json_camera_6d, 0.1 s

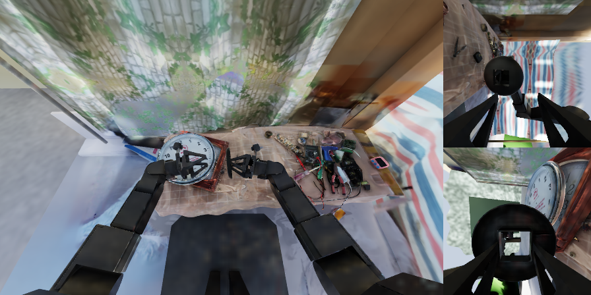R 40 68 573, -97 -14 21, 12 46 88, 54. L -66 52 526, 97 -21 14, 1 -51 -86, 68. Base. Camera 700, 1 -51 -86
{"right": {"position": [0.040, 0.068, 0.573], "rotation": [0.222, -0.874, 0.432, 0.122, 0.465, 0.877], "gripper": 0.054}, "left": {"position": [-0.066, 0.052, 0.526], "rotation": [-0.255, -0.831, 0.495, 0.009, -0.514, -0.858], "gripper": 0.068}, "base": [0.000, 0.000, 0.000]}

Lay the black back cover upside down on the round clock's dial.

{"right": {"position": [0.035, 0.068, 0.570], "rotation": [0.239, -0.863, 0.446, 0.078, 0.474, 0.877], "gripper": 0.042}, "left": {"position": [-0.066, 0.052, 0.526], "rotation": [-0.254, -0.832, 0.494, 0.010, -0.513, -0.858], "gripper": 0.069}, "base": [0.000, 0.000, 0.001]}
